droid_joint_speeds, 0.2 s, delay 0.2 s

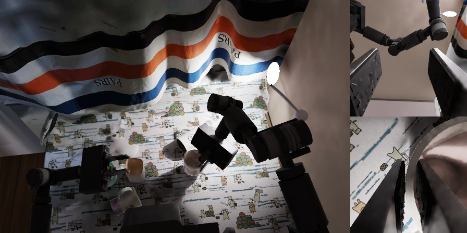R joints 21 103 85 56 -144 -75 43, 357 -164 108, -30 38 -87, 76 65 2, 8. L joints -98 -91 97 -101 -107 80 -105, 344 105 258, -6 -94 33, 100 -6 3, 41. Camera -46 -44 1233, 49 -3 -87, -11 -99 -2

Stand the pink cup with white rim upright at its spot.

[-0.01, -0.01, 0.00, 0.09, 0.03, 0.14, -0.05, 1.00, 0.00, 0.00, 0.00, 0.00, 0.00, 0.00, 0.00, 0.53]
